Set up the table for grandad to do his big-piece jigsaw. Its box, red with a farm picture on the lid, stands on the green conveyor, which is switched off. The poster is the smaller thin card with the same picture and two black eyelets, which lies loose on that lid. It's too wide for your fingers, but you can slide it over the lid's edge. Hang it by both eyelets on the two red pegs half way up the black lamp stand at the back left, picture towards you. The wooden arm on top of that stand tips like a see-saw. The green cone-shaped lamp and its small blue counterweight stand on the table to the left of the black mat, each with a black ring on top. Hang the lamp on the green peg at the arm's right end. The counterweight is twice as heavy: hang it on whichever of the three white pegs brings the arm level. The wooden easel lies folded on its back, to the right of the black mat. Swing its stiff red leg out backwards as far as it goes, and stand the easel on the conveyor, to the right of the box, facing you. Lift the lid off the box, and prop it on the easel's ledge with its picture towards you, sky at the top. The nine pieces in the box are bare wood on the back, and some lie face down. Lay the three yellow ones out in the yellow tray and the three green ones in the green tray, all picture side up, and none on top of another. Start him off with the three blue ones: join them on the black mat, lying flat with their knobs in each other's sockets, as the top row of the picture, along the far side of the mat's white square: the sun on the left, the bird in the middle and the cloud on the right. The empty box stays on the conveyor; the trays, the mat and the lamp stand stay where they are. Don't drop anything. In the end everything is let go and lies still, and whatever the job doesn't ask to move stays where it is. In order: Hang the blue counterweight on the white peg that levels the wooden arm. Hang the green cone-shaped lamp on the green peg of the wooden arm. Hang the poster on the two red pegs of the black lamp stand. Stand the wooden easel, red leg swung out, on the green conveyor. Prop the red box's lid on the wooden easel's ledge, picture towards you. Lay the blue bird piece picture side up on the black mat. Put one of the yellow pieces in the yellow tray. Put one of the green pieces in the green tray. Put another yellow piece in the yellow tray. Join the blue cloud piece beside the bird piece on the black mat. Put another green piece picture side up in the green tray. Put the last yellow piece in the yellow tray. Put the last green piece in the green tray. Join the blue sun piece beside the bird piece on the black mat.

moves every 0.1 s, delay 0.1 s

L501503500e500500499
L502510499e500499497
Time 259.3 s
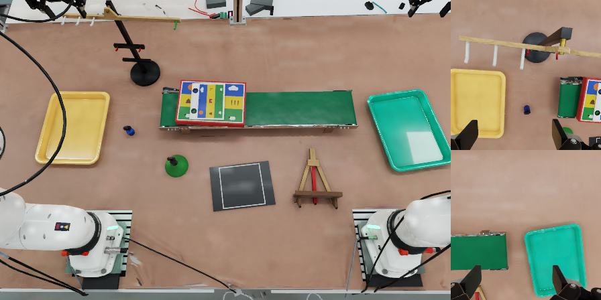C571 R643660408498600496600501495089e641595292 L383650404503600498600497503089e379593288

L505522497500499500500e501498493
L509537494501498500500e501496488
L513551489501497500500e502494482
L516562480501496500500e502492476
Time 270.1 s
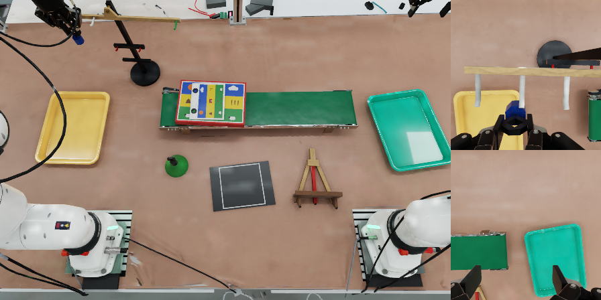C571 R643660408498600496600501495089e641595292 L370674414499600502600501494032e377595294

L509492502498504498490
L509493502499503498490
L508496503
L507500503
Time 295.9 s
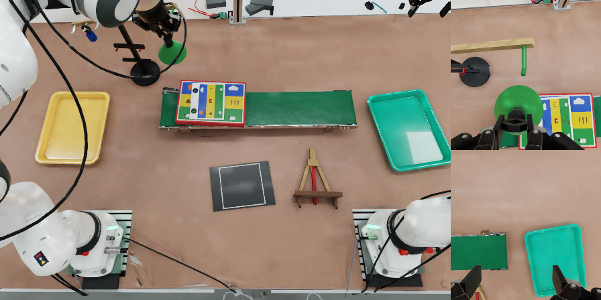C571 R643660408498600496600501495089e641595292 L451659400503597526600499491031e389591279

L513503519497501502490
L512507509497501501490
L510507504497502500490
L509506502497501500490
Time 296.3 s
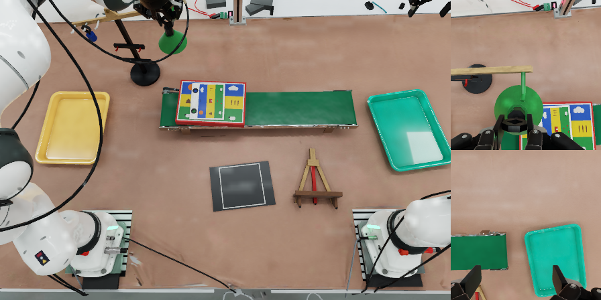C571 R643660408498600496600501495089e641595292 L452657406502597525600500491031e395594285

L506506503
L504504504
L502503503
L501501502
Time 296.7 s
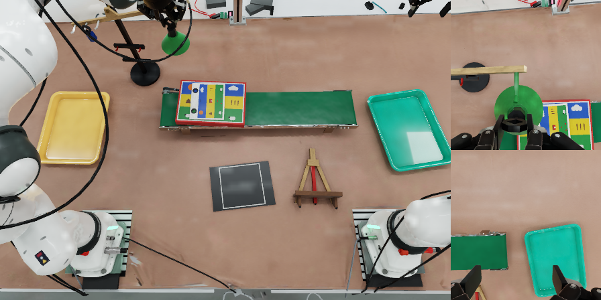C571 R643660408498600496600501495089e641595292 L454659407502597523600500491031e396595286

hold
L499499499
L499499498
L499499498
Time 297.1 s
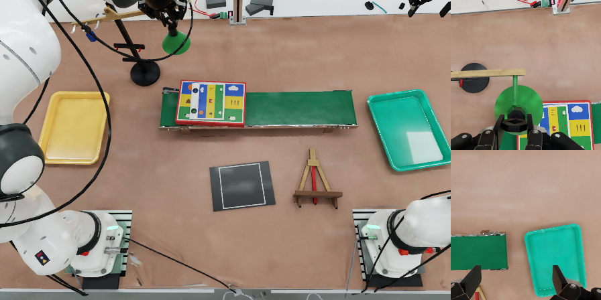C571 R643660408498600496600501495089e641595292 L454659407502597523600500491031e397595287

L499500498
L499500498
L499500498
L499500498
L499500498
L499500498
L499500498
L499500498
L499500498
L499500498
L499500498
L500499501
L500499505
L501499506
L501499509
L502498512
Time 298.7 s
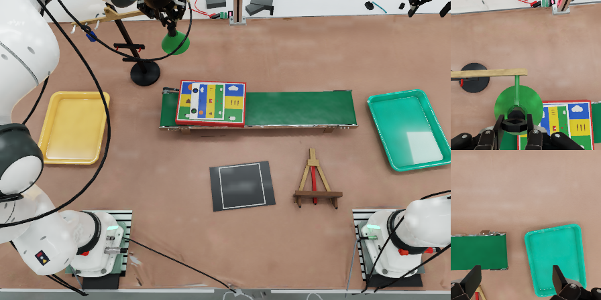C571 R643660408498600496600501495089e641595292 L453659407502597523600500490031e397595287

L502498511
L503499513
L504500514
L505501515
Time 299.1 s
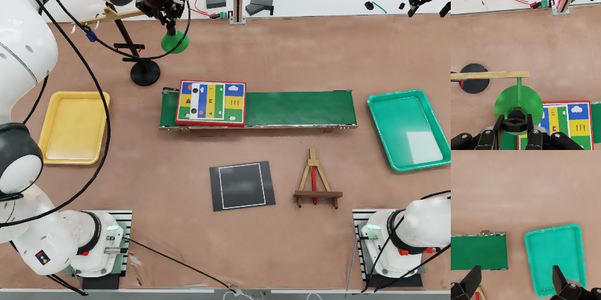C571 R643660408498600496600501495089e641595292 L453658408503597523600499490031e397595287

L505501516
L505502515
L505502514
L505503512
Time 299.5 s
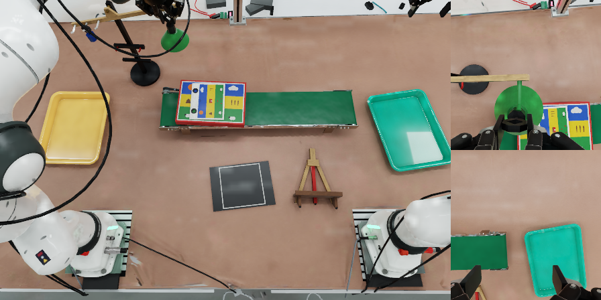C571 R643660408498600496600501495089e641595292 L453658409503597523600499490031e397596288

L505502511
L504502511
L504502511
L504502510
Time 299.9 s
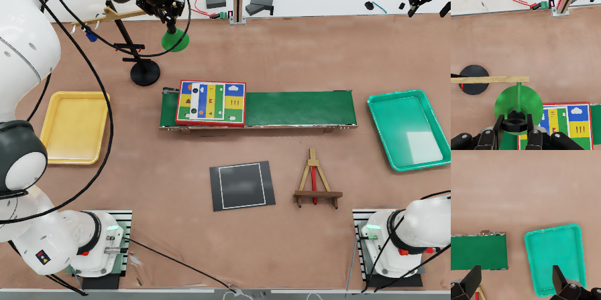C571 R643660408498600496600501495089e641595292 L453658410503597523600499490031e398596289

L503501508
L502500505
L501498502
L499497500
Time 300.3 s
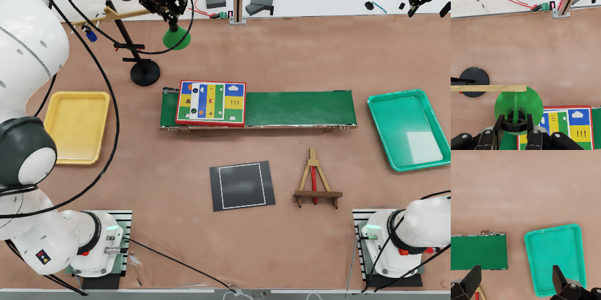C571 R643660408498600496600501495089e641595292 L454659412502597523600500491031e400598291

L499498498
L498499498
L499500497
L499500497
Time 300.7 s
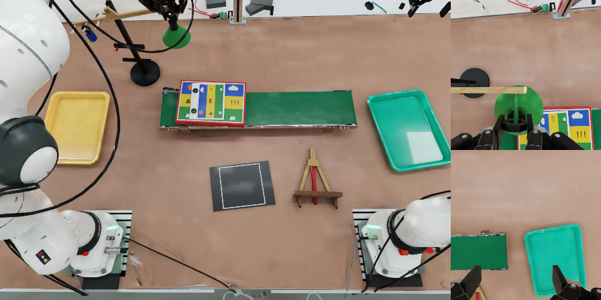C571 R643660408498600496600501495089e641595292 L454658413502597523600500491031e400598291

L499500497
L499500497
L499500497
L499500497
L499500497
L499500497
L499500497
L500500498
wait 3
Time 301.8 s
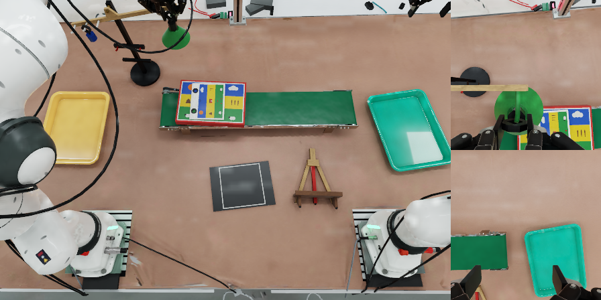C571 R643660408498600496600501495089e641595292 L454658412502597523600500491031e400598290

L502501501
L502502502
L503502504
L503502505
L503502506
L503502508
L503503511
L504503514
L504504517
L504504521
L504503520
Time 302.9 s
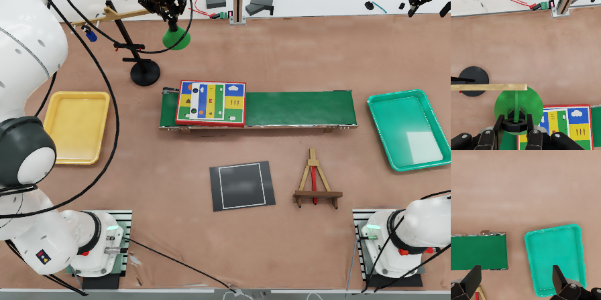C571 R643660408498600496600501495089e641595292 L454659412503597522600499490031e400598291

L504503519
L504507516
L504512514
L504516513
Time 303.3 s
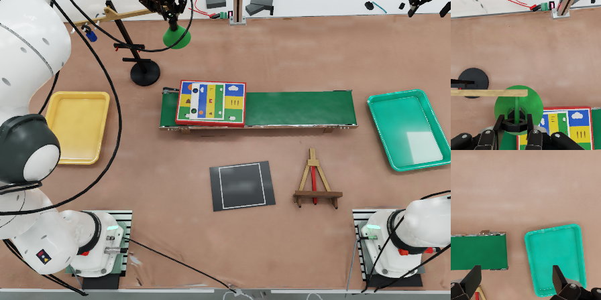C571 R643660408498600496600501495089e641595292 L454660414503597522600500490031e400599292

L504519513
L504521513
L503522511
L502522510
